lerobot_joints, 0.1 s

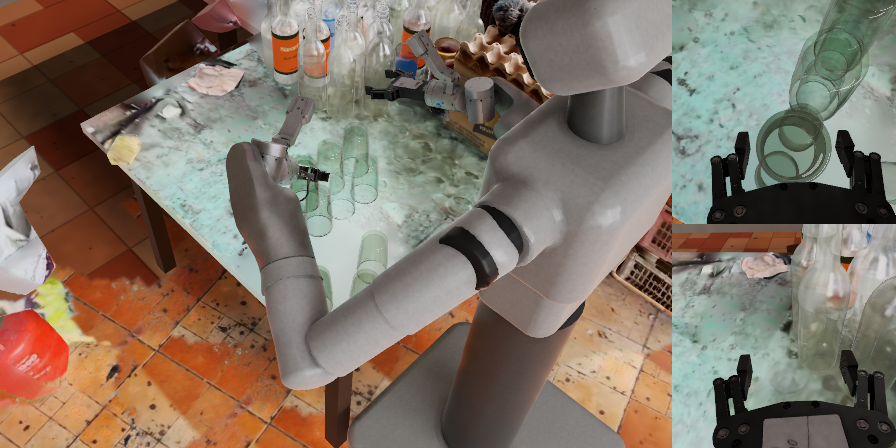R joints 1 8 -1 -100 8 27 7, 569 -222 195, 95 14 -28, 14 -99 -2, 70. L joints -29 38 30 -101 -11 51 -54, 472 100 206, 33 -63 -70, -88 -47 0, 69. Camera -251 725 1176, 46 -45 -76, -69 -72 2
{"right_j1.pos": 1.2, "right_j2.pos": 8.2, "right_j3.pos": -0.9, "right_j4.pos": -100.4, "right_j5.pos": 7.7, "right_j6.pos": 27.3, "right_j7.pos": 6.6, "right_grip.pos": 100, "left_j1.pos": -29.2, "left_j2.pos": 38.4, "left_j3.pos": 29.6, "left_j4.pos": -100.6, "left_j5.pos": -11.3, "left_j6.pos": 50.8, "left_j7.pos": -54.4, "left_grip.pos": 99}

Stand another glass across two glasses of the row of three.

{"right_j1.pos": 1.2, "right_j2.pos": 8.2, "right_j3.pos": -0.9, "right_j4.pos": -100.4, "right_j5.pos": 7.7, "right_j6.pos": 27.3, "right_j7.pos": 6.6, "right_grip.pos": 100, "left_j1.pos": -29.5, "left_j2.pos": 38.8, "left_j3.pos": 29.4, "left_j4.pos": -101.1, "left_j5.pos": -11.3, "left_j6.pos": 51.5, "left_j7.pos": -54.8, "left_grip.pos": 100}
